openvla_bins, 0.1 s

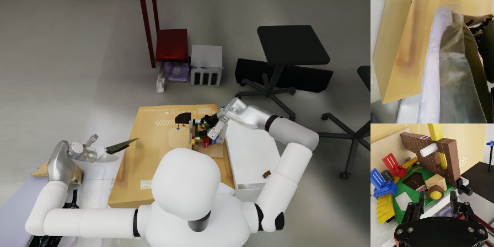R 109 9 1238, -51 34 79, -78 -56 -26, 40. L -390 210 1240, 48 31 82, 82 -48 -30, 70. Camera 1250, -1 -56 -83

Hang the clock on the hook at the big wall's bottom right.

138 129 123 127 128 128 148 128 128 128 128 128 128 255
